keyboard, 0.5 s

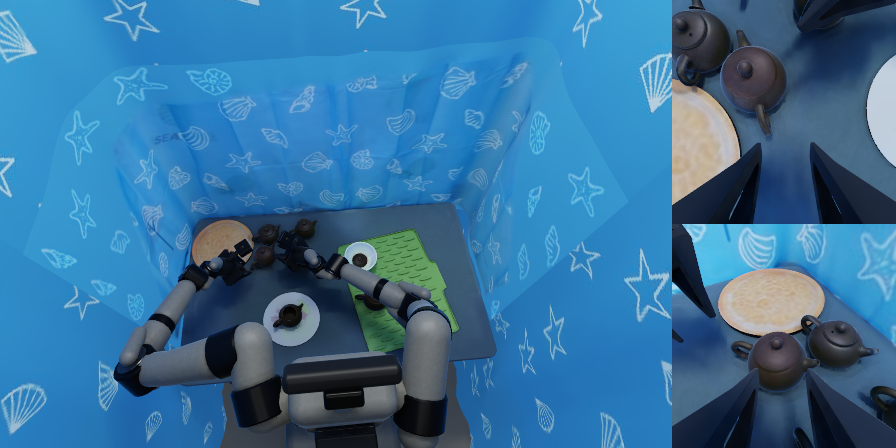R -213 1168 579, -83 42 36, 40 0 92, 37. L -317 1174 519, 45 83 32, 57 0 -82, 38. Camera 1268, -1 86 51, 100 2 0

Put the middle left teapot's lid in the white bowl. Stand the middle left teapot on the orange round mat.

R> a5 e1 j1 L> a15 w13 i2 q3 l2 x1
